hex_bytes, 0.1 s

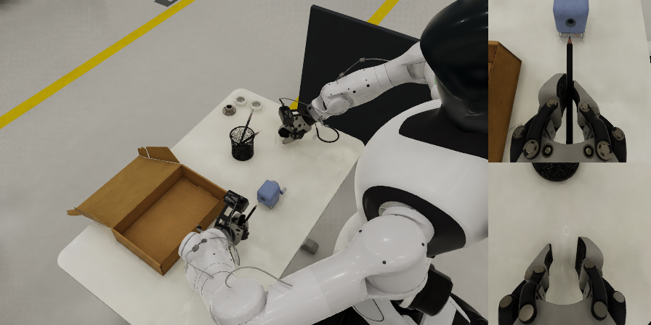R 145 1096 1029, -70 70 -15, -21 0 98, 33. L -4 1061 639, 45 55 70, 84 -1 -54, 7. Camera 1126, 0 77 64, 100 0 0

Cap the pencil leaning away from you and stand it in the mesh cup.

815803829800800800BEA800800800800800800FFF
